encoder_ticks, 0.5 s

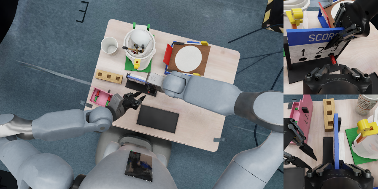R joints 36 73 -107 99 81 -21 -5, 380 42 121, 2 38 -93, 100 -5 0, 8. L joints 49 -34 37 -124 -73 14 -35, 319 42 117, 50 -47 -73, -39 -87 29, 25. Camera 273 36 1138, 4 1 -100, 26 -97 0
2458,2874,834,3176,2965,1808,1995,8,2604,1664,2465,639,1218,2208,1653,25

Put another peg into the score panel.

2456,2877,833,3181,2967,1805,1993,0,2583,1788,2520,621,1437,2202,1825,26
